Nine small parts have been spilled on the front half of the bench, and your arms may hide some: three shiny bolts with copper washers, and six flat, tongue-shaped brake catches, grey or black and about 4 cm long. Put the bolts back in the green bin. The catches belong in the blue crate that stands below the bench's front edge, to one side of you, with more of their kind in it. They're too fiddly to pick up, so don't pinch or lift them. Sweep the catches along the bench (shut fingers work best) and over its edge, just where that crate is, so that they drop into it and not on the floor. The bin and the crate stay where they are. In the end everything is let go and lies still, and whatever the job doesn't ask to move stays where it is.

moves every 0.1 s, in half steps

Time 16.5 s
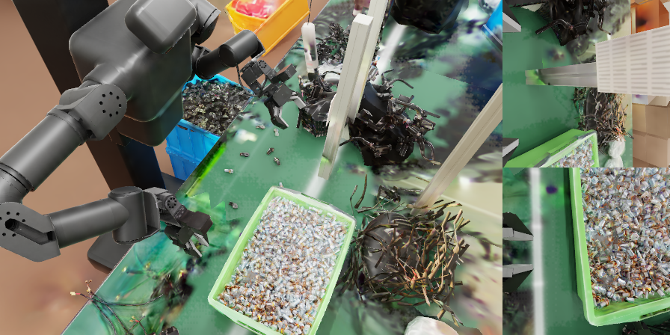C553 R464754368540590482450505414029e383658336 L539731470567559455444500417107e442722533

L491506497504504504500
L483508495506506508491
L480508492507508510491
L471512489509514511482e540502510
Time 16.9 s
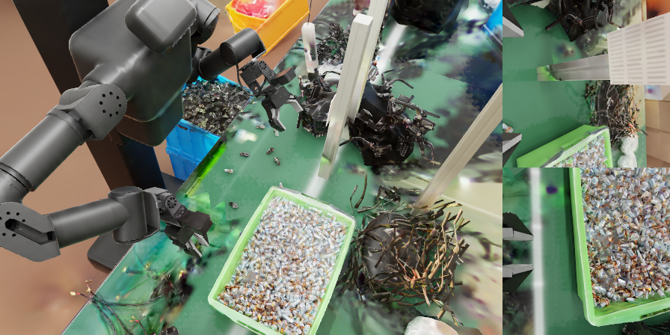C553 R464754369540590482450505413029e383658336 L534734468560566455440500420098e446723533

L466518487512516514487e561488547
L466526498516518518478
L458530498519522524484e607462577
L450534500522526526476e608458570
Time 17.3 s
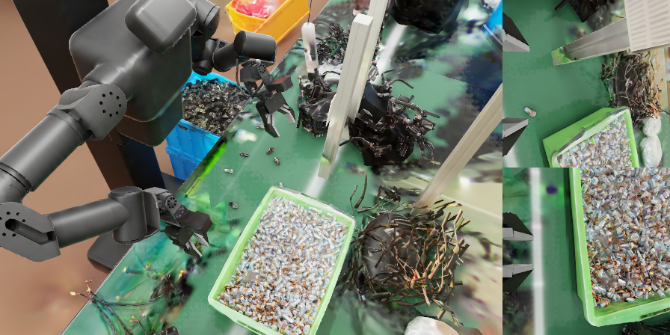C553 R464754369540590482450505413029e383658336 L526738465547575454431499428073e459719542

L445538497522528529483e606456557
L452542493522528526480e597456543
L466544487519526518487
L477544478517522511486
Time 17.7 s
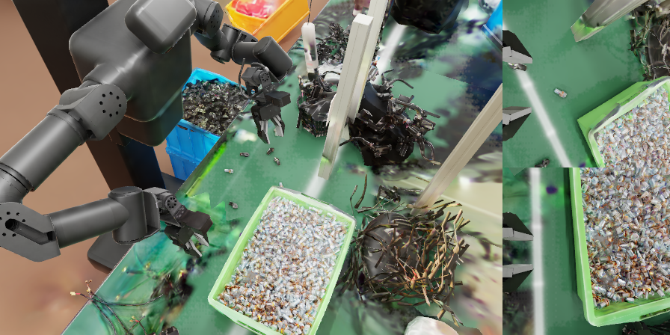C553 R464754369540590482450505413029e383658336 L518745464527586458420496440052e475713549

L484542474517520508491e579472495
L495546470520520505492e586470485
L504550470523520499500
L512552462523520497500
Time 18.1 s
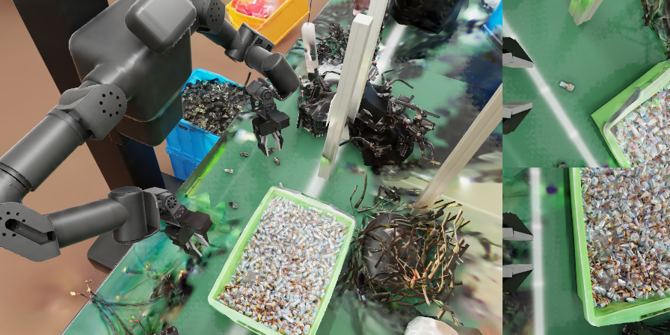C553 R464754369540590482450505413029e383658336 L517756458519593469412502453042e490710543

L516550457523518497500e566494433
L519550457523518497500e568486435
L519546466521516495500
L511528477513512498500
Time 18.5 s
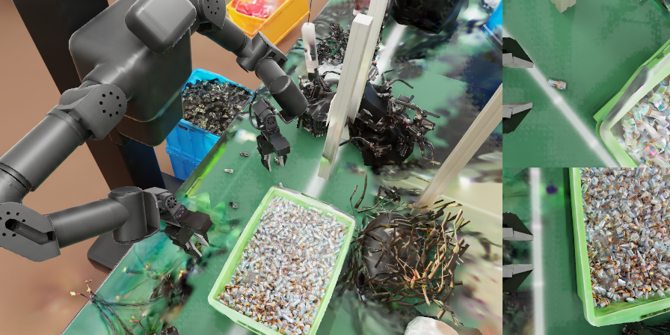C553 R464754369540590482450505413029e383658336 L520766450518596480407510464041e501709530

L509524481510508498500
L509524481511508497500e537478469
L505522480511508500500e543472472
L511514491508506497500
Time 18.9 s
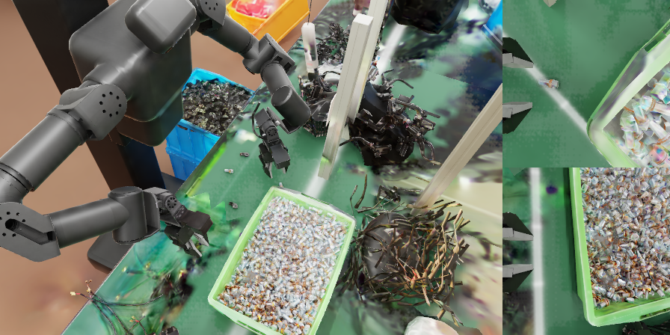C553 R464754369540590482450505413029e383658336 L521770447518597486406513470041e507706524

L505512491506504500500
L503512491506504500500e522482485
L505510491504504498500e528474488
L507508496504504498500
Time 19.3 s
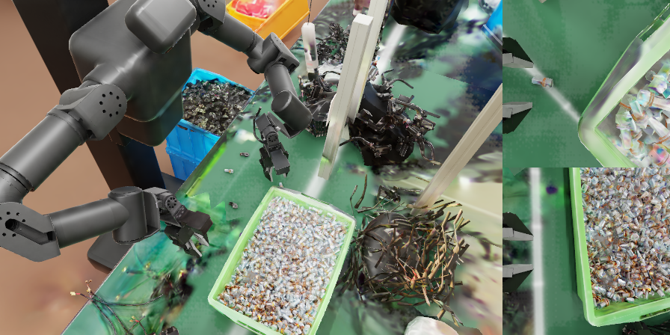C553 R464754369540590482450505413029e383658336 L522772445518598489405514473041e510703520

L507508498504504498500
L506508494504504498500
L504508493506502500500e525474485
L503506494e529468489
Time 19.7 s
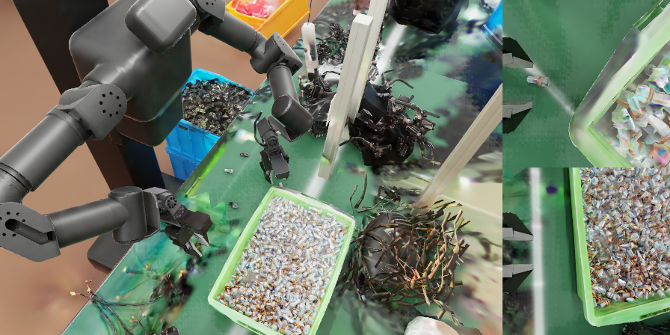C553 R464754369540590482450505413029e383658336 L522774443517598491404515475041e513701518

L507502501
L503502503
hold
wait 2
L504508498503506503500
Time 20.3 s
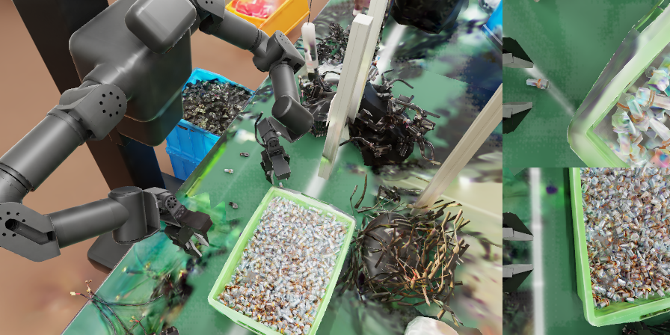C553 R464754369540590482450505413029e383658336 L523774444518598492404515475041e514699517

L508516497504512507500
L510520496504514507495
L510522496504510504495e525468482
L506520497503508503500e525464482
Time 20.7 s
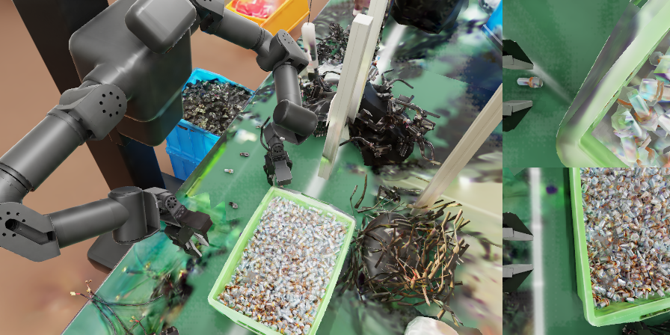C553 R464754369540590482450505413029e383658336 L524779443512599493402510484038e518696514

L510516501504508501500
L507512501504506501500
L503510500
L500510500e510484496
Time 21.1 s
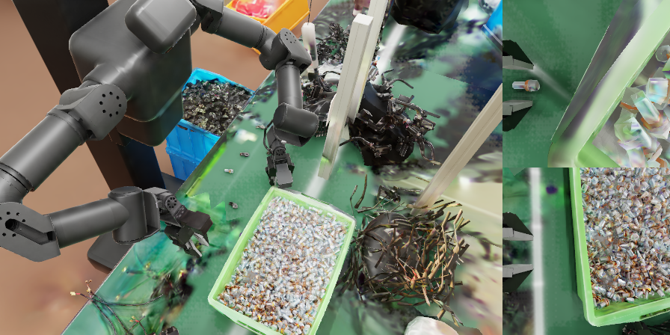C553 R464754369540590482450505413029e383658336 L525781443510599494401510487037e520693512

L500512500e511484494
L503512503
L501508501500500500463
L499504499500500500463
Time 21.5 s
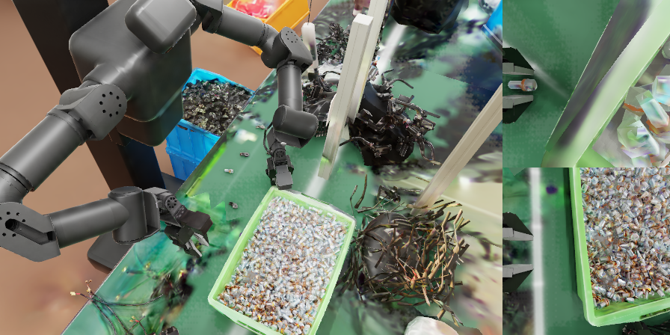C553 R464754369540590482450505413029e383658336 L525783443511599494401510487020e521691511

L500502500500500500476
L499502501500500500486
L499502501500500500486
L499502501500500500487
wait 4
L499482499500498497490
L500462497
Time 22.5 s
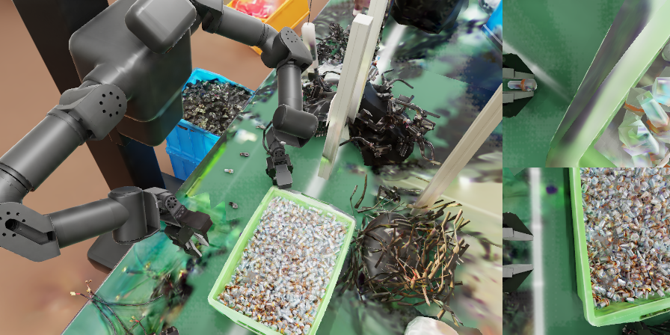C553 R464754369540590482450505413029e383658336 L525782443512599495402511486015e521691511

L495428487494490497490
L497402480491480492490
L492392476490476493490
L485392475489474495490e517466517
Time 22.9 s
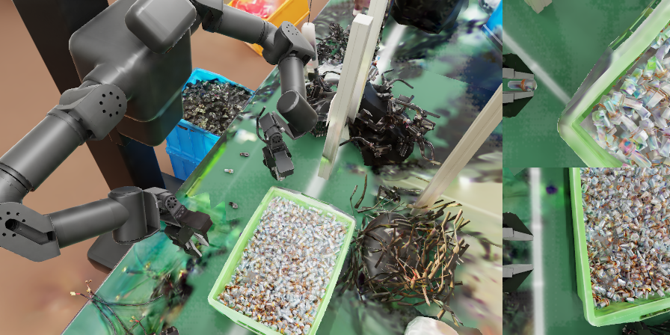C553 R464754369540590482450505413029e383658336 L523763440517598492405514471015e522688514

L489406468487476496490e519462509
L491422463489480497490
L492456448487482502490
L491482434485484507490
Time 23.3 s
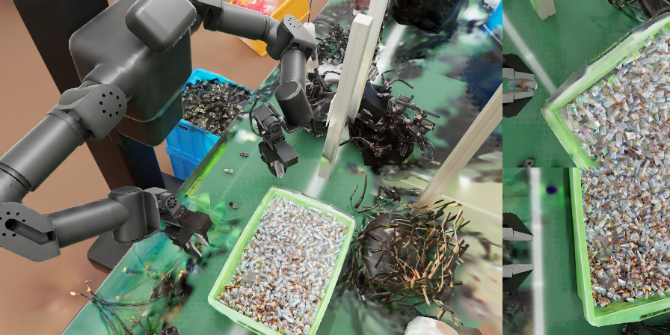C553 R464754369540590482450505413029e383658336 L521750431518597486411510456015e524684514

L491496428485486510490
L493500429485486510490e502500466
L493500429485484510490e499500466
L497498431486486509490
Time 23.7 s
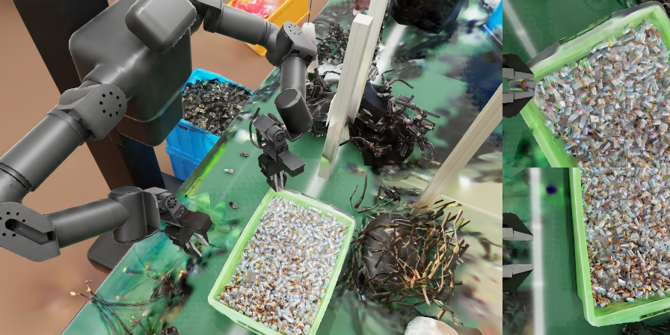C553 R464754369540590482450505413029e383658336 L519750419513597479415500447015e524686508

L493498429486486512490
L493498429486486512490
L493498429486486512490
L493500429486484514490
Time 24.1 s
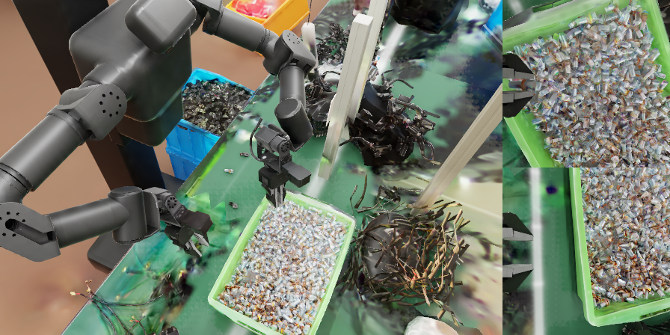C553 R464754369540590482450505413029e383658336 L518750403507595469423486438015e521689499

L493502429488484513490
L494504431489486512490
L490514435490488510490
L493520446493490507490
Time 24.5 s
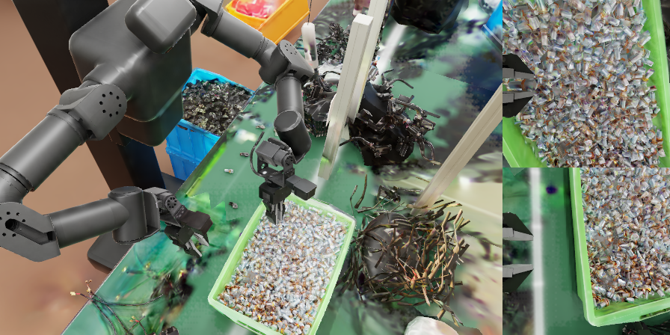C553 R464754369540590482450505413029e383658336 L516753389503593463430475433015e518691491

L494516466496494504490
L495514473497494503490
L494516472496494504490
L492514473496496504490
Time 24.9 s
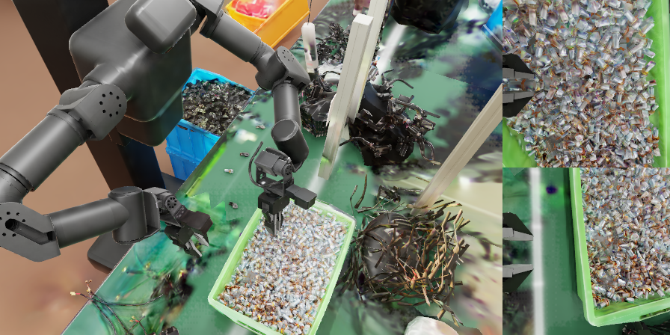C553 R464754369540590482450505413029e383658336 L515756384502592460434472430015e516693487

L495512479
L495508482499498501490
L497504489
L498504490
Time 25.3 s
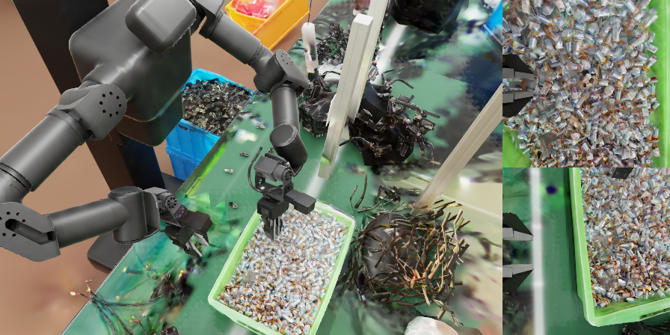C553 R464754369540590482450505413029e383658336 L515758381502592460435471430015e514694484

L500504489499498501490
L498504487
L497504489499498501490
L495504487
